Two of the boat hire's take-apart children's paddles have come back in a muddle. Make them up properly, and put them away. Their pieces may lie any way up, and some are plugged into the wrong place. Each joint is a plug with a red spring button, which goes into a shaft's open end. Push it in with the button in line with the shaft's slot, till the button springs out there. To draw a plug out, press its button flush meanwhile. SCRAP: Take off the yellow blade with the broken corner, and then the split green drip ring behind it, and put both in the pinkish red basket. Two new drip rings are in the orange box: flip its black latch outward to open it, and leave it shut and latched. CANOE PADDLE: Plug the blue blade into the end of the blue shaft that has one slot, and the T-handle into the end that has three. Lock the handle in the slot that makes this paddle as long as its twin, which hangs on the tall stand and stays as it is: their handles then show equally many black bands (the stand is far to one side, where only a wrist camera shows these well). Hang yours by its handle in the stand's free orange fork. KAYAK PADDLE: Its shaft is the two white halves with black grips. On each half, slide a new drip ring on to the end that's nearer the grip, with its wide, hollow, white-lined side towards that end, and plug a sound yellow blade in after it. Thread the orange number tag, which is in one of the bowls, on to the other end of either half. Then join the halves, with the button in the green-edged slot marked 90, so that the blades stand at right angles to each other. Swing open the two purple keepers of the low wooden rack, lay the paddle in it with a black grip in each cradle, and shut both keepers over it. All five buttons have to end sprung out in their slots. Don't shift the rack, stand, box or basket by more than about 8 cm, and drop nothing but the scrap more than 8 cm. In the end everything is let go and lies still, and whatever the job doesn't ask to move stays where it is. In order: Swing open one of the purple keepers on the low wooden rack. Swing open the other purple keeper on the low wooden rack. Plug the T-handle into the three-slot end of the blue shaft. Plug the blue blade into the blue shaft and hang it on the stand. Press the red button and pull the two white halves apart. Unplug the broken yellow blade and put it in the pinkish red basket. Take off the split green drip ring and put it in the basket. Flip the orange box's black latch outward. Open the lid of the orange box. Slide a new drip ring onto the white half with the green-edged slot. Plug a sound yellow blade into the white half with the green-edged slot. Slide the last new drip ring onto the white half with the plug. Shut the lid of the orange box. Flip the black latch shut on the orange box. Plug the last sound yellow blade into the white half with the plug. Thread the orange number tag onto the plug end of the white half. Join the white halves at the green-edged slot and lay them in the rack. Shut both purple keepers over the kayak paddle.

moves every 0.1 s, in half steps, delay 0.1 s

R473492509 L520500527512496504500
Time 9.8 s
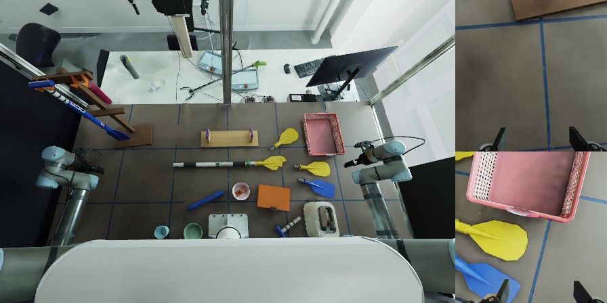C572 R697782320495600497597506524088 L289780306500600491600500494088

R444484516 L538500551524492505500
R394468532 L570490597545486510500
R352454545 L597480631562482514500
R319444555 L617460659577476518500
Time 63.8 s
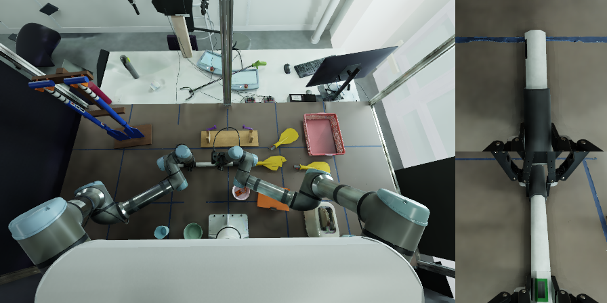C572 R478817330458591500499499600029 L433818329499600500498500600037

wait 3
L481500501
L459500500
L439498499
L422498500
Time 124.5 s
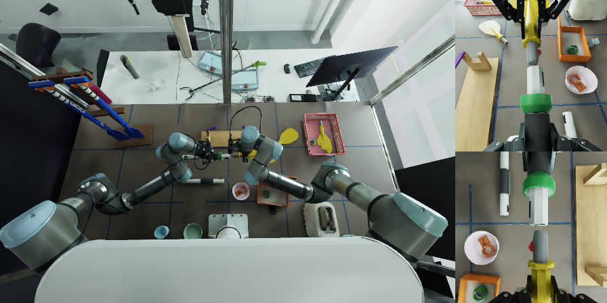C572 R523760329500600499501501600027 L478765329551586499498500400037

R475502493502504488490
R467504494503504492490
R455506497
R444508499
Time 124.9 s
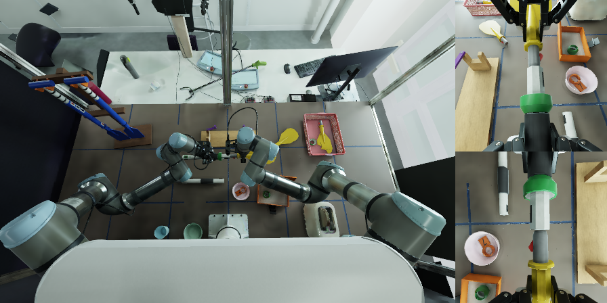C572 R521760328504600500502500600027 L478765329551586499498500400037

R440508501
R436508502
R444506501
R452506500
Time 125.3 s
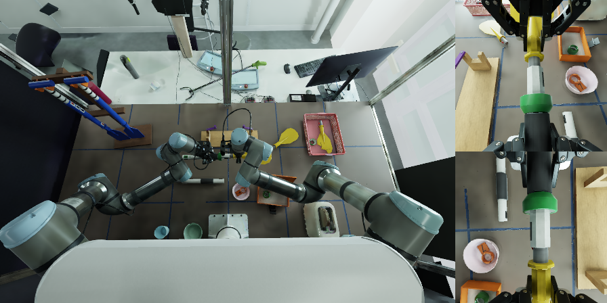C572 R513762328505600501503499600027 L477765329551586499498500400037

R468504500
R480502499
R489500500
R494500500
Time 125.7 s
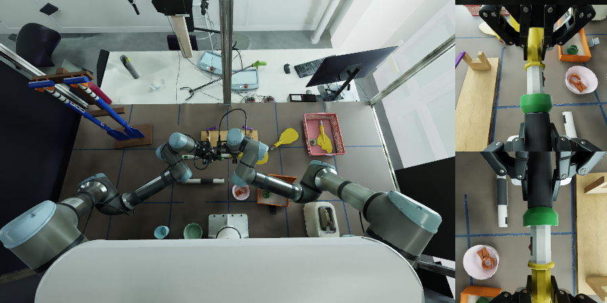C572 R510762328505600501503499600027 L477765329551586499498500400037

R494498500
R496498500
R496498500
R496498500
R504498500
R513496499
R515496500
R520496501
R518498501
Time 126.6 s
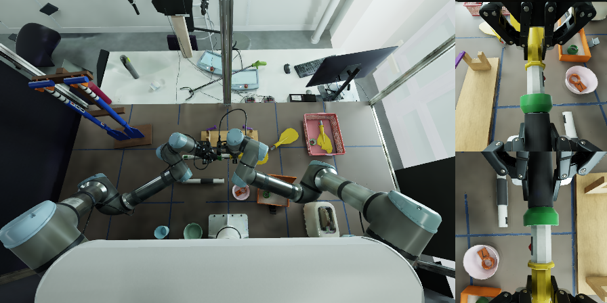C572 R510762328504600501503499600027 L478765329551586499498500400037

R514498503
R512500504
R510500504 L496502502
R510500504 L496504502
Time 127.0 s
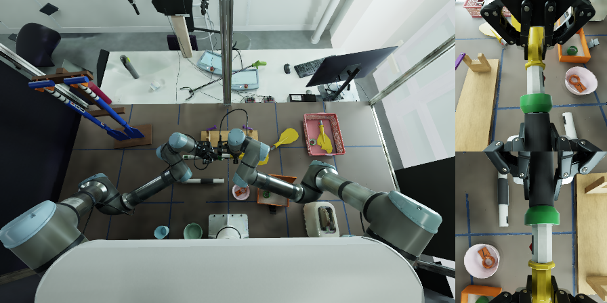C572 R511761328504600501502499600027 L478764329551586499498501400037

R510500504 L496504502
R510502504 L496504502
R510502504 L496504502
R502502506499500498530 L496504502
R496502506499500498530 L496504502
R496500506499500498530 L496504502
R495498504499502498530 L496504502
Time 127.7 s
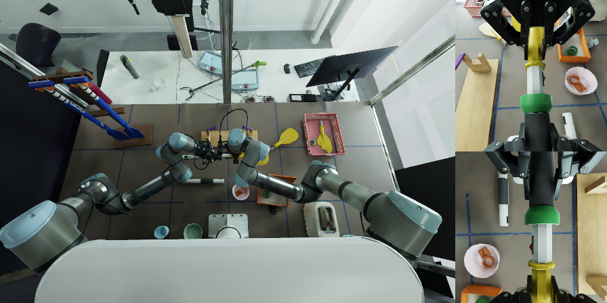C572 R511762328505600500502500600031 L478765329551586499498500400037

R493466505500500500525 L496502502
R494436502500500500510 L496502502
R507392491
R520354479501502502500
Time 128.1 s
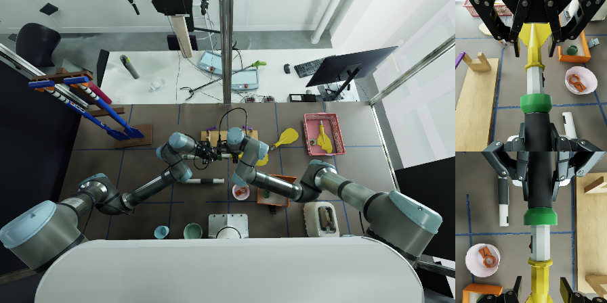C572 R510758328505600500503500600056 L478765329551586499498500400037

R564394446
R604442416502506504500
R639500391502508504500 L492502501500482500490
R663542375500510504500 L484502502500466500490
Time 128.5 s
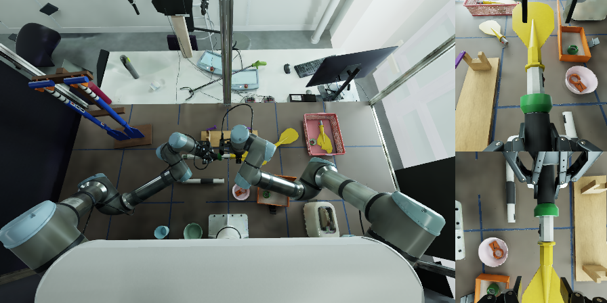C572 R516746323504600500504499600056 L477765329551586499499500400037

R672564365500508504500 L471504503499438498490
R676574361500508504500 L461504501498416496490
R672586360500508504500 L450506503500398494490
R670594361500508504500 L443506504500386494490
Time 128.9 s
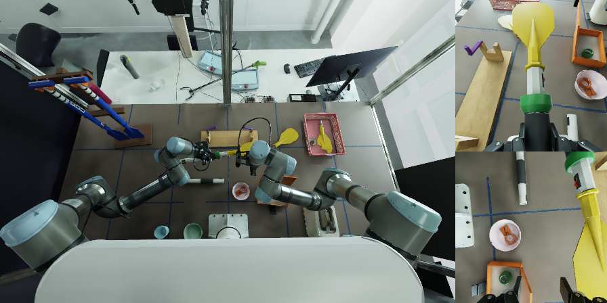C572 R539754305502600500508500600056 L473766330549586513526500403037

R651618367500508504500 L437506504500378494490
R636638373502506504500 L434506503497374493490
R605664386501504502505 L432506504497372493490
R581684398501502502505 L430506503497372493490
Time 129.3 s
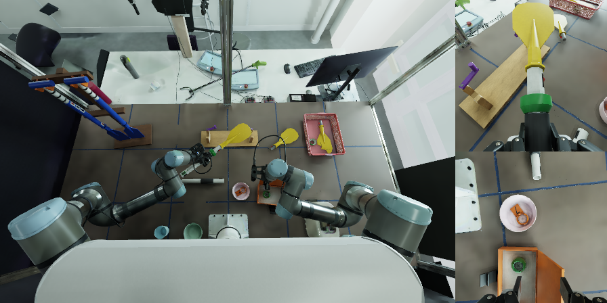C572 R555767291501600500511500599056 L466767331540586533565499424037

R560682415501502502507 L430506503497372493490
R546678427500502500507 L429506501495372493490
R533648443 L429506501495372493490
R525620455 L431506500495372493490
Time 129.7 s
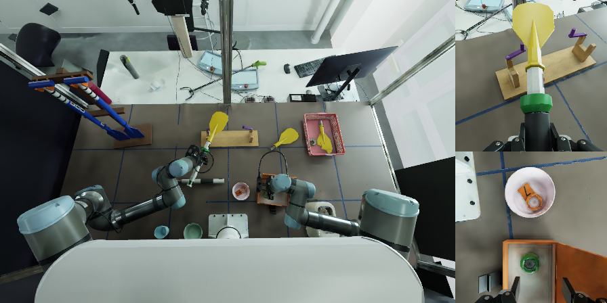C572 R563791279501600500512500599063 L456769332516586548597496475037

R516580472 L433506499494372496490
R510550483 L432508498492370497490
R507528491 L432510498491370495490
R505514496 L432512498490370496490
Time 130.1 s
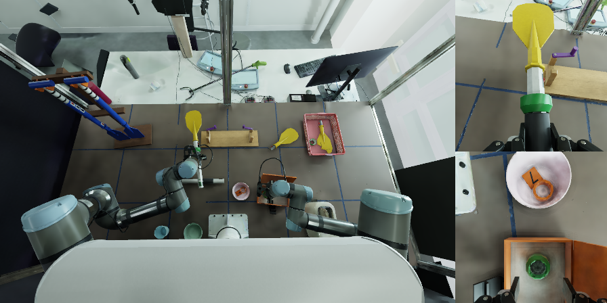C572 R565800276501600500512500599063 L449770332494587548597494522037

R504508498 L430518498490370496490
L430522498490370496490
L432530498490370496490
L432538498488372496490
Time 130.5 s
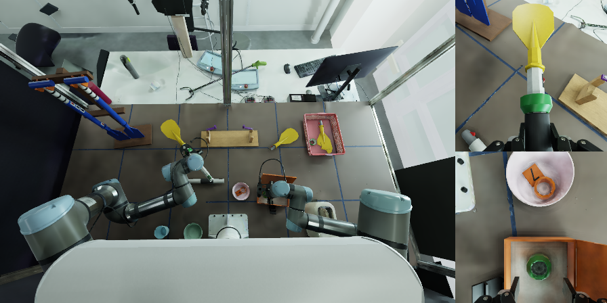C572 R565801276501600500512500599063 L439773332471590532567495574037

L434558497488374496490
L436576498488376496490
L452608498490400497490
L464636497493424499490
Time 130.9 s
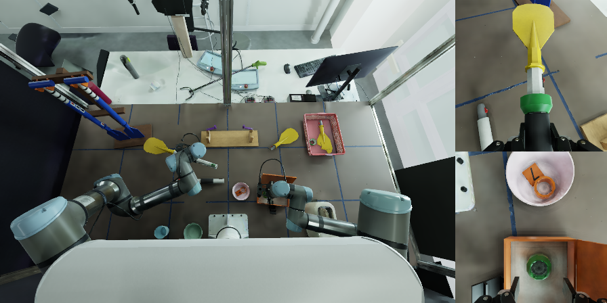C572 R565801276501600500512500599063 L430780332461592509521499598037

L480648498496452500490
L488652498497472499490
L492642497500486500490
L498632496500494500490
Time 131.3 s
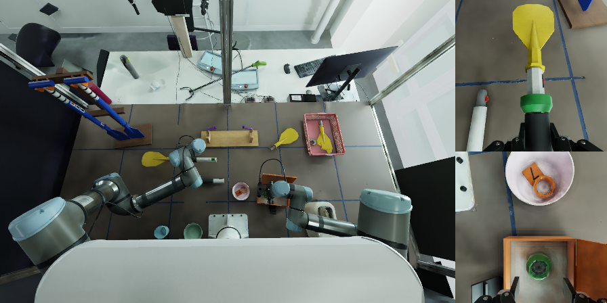C572 R565801276501600500512500599063 L428795332460592501502500600037

L500612496
L501594497
L503572497
L503554497
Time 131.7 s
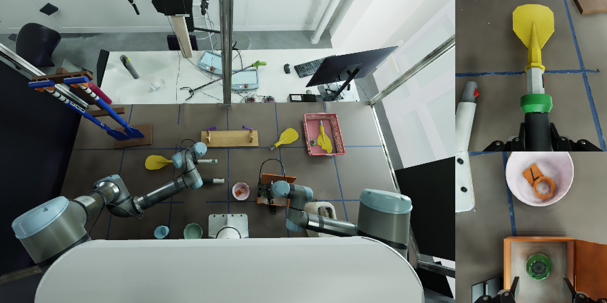C572 R565801276501600500512500599063 L428810332460592500500500600037

L503536497
L503522497
L503514497
L503508497
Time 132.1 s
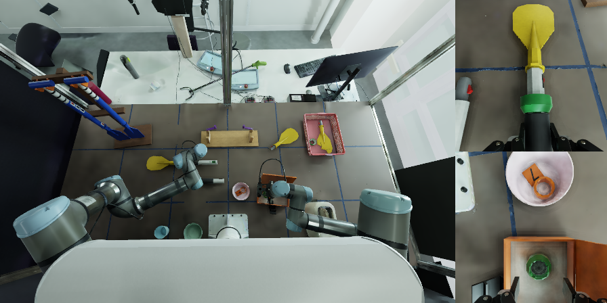C572 R565801276501600500512500599063 L428814332460592500500500600037

L503504497
hold
hold
hold
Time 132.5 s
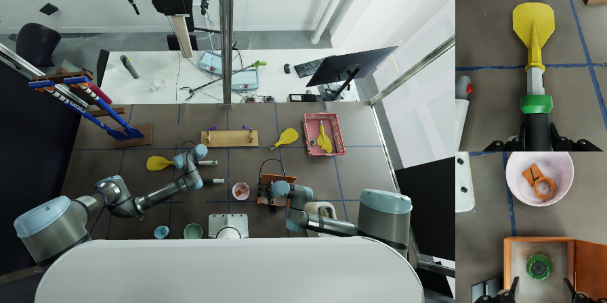C572 R565801276501600500512500599063 L428815332460592500501500600037

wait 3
R500526500
R500552500
R500574500500498500500
R500588500
R500584500
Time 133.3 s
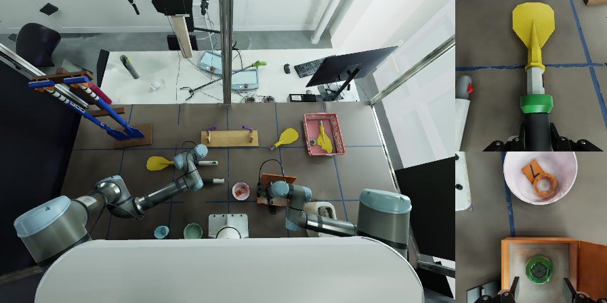C572 R565807276501600500512500599063 L428815332460592500501500600037

R500578500
R500562500
R498548501
R497534499499500503460
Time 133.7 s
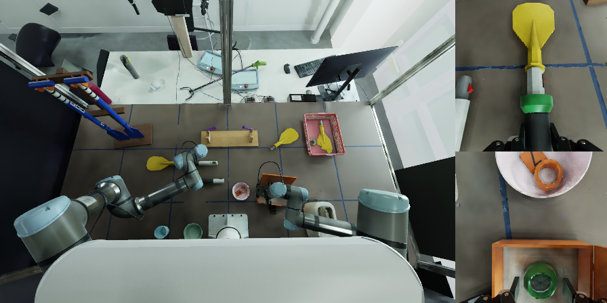C572 R565816276501600500511500599063 L428815332460592500501500600037

R497522499499500503460
R497512499498500501460
R499504498
R500500500500500500460
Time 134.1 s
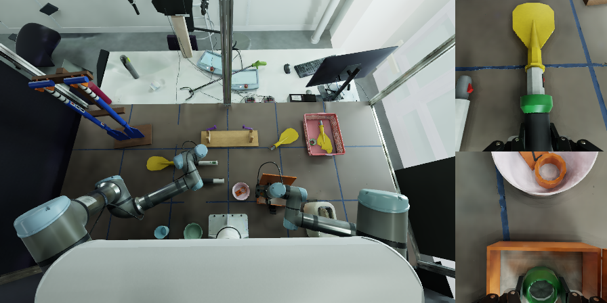C572 R565818276500600500511500599050 L428815332460592500501500600037

R502498499500500500460
R502498499500500500460
R502498499500500500460
hold
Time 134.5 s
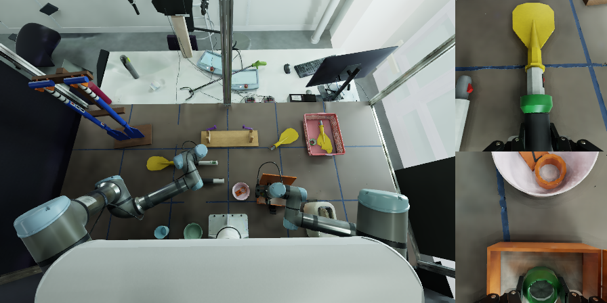C572 R565818276500600500511500599050 L428815332460592500501500600037

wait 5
R500468500 L500500500500500500520
R500438500 L500502500500500500520
R501386502 L500500500500500500520
R501340502 L502498499500500500520
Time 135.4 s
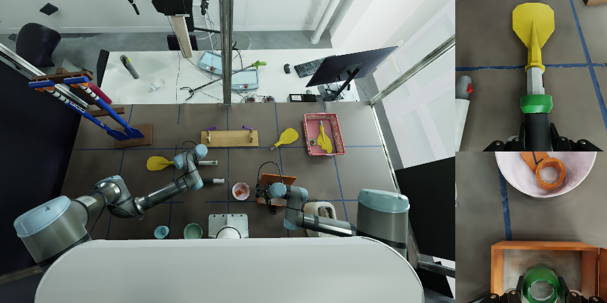C572 R565815275500600500511500599050 L428815332460592500501500600040

R500304504 L513470499500500500514
R498282505 L525442498
R482274518492512507490 L549392499500500496500
R461274531486522514490 L572352501500500494500
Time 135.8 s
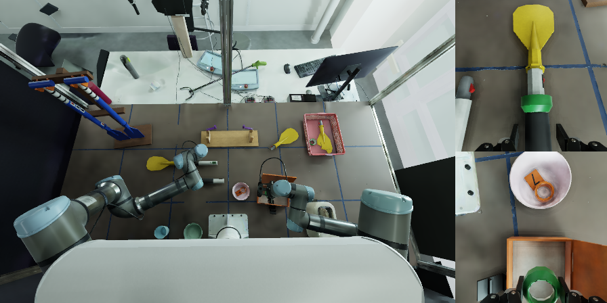C572 R564790276500600499511501599050 L429811332460592500500500600057

R427296558475544528490 L597326499500500478500
R396318584467560540490 L616312498499500466500
R368354606458576550490 L634306495499500451506
R349382622452586556490 L644306493501500439506
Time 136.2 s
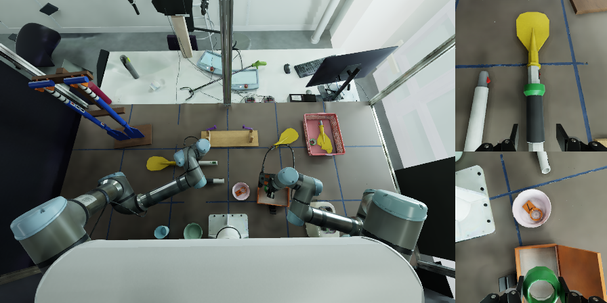C572 R557769282489599491526511596050 L439794332467594499500501600057

R338404633447592561490 L652306492501500433508
R334418639443594562490 L657304492501500428508
R335424641441594563490 L659304491500500426505
R338428642441594563490 L659304491500500426505
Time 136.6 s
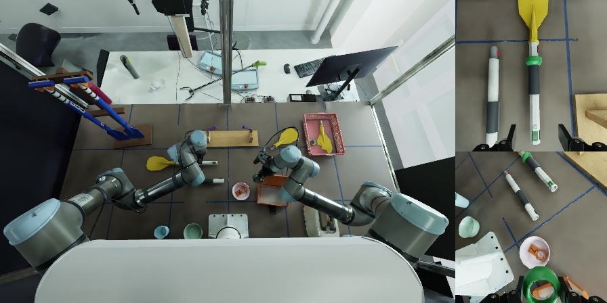C572 R537757297460590481553539575050 L457771331493600499500501600064

R340430641441594563490 L657304492500500426506
R338432642441596563490 L654306491500500426505
R345436635444592560490 L641320492501500433505
R350438630446588559490 L630334490500502437505
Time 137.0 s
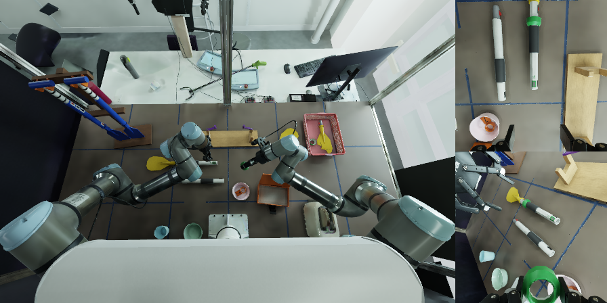C572 R517749314431571485562568538050 L478746330527596500499501600070

R371444611452576552490 L605364492501502450500
R393452592460562545490 L586388493500502459500
R427468560472540531490 L556426494499500472500
R456480535484524519490 L535452496499500483500
